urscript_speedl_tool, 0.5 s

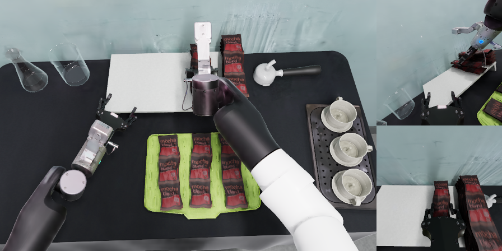R 21 750 545, -1 66 75, 100 0 2, 51. L -207 751 428, 34 12 93, 86 36 -36, 69. Camera 862, -2 90 44, 100 2 0

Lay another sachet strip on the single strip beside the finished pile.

speedl(in_tool([-0.020, 0.000, 0.017, 0.00, 0.00, 0.00]), a=5) # right
rq_move(197) # right
speedl(in_tool([0.000, 0.000, 0.000, 0.00, 0.00, 0.00]), a=5) # left
rq_move(0) # left
